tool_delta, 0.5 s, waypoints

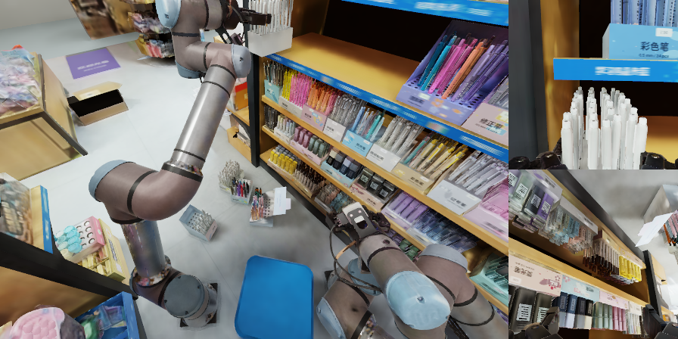R 272 544 305, 5 50 87, -100 5 2, 88. L 21 159 791, 77 20 61, 62 0 -78, 67. Camera 966, -2 76 65, 100 3 0

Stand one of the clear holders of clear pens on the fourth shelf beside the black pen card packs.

L500492534500500500460
